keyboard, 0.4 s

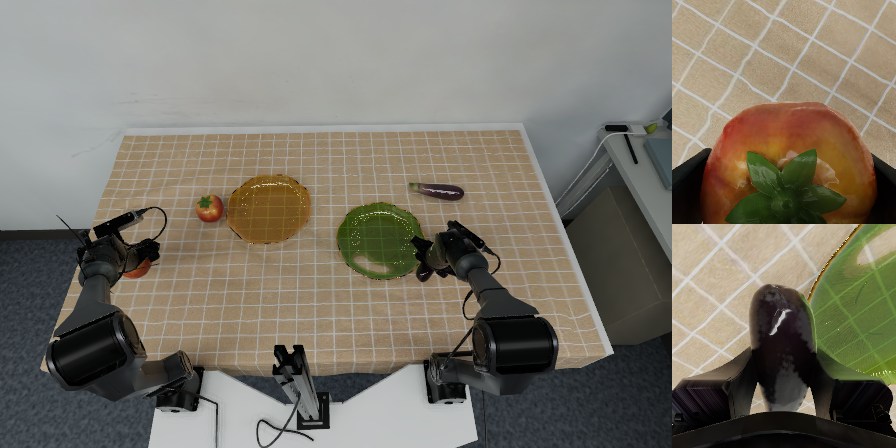R 244 868 428, 4 95 30, -78 -16 60, 36. L -489 843 414, -22 91 36, 85 0 52, 76. Camera 954, 0 85 53, 100 0 0

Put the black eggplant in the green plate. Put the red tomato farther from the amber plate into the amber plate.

R> a27 r4 w15 l1 x36 L> d78 r11 w62 x41
